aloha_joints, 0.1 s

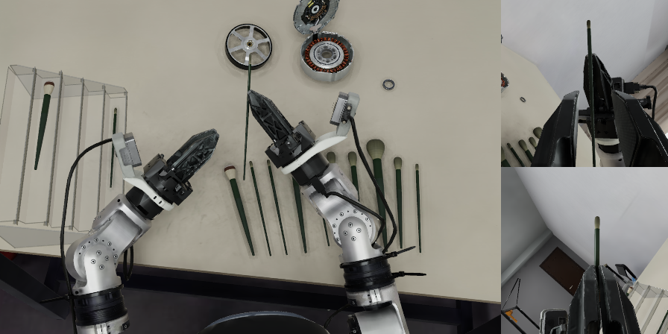R joints -33 -4 1 10 73 22 17, 405 -14 224, 71 57 42, 61 -20 -76, 3. L joints -29 14 13 4 -67 51 -30, 363 47 202, 57 -76 31, -66 -19 72, 25. Camera 0 4 849, 44 -1 -90, -7 -100 -2
[-0.508, 0.244, 0.232, 0.068, -1.162, 0.883, -0.516, 0.30, -0.579, -0.077, 0.016, 0.168, 1.268, 0.379, 0.300, 0.04]

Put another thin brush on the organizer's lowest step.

[-0.503, 0.238, 0.227, 0.065, -1.168, 0.886, -0.523, 0.32, -0.590, -0.069, 0.026, 0.158, 1.266, 0.380, 0.299, 0.00]
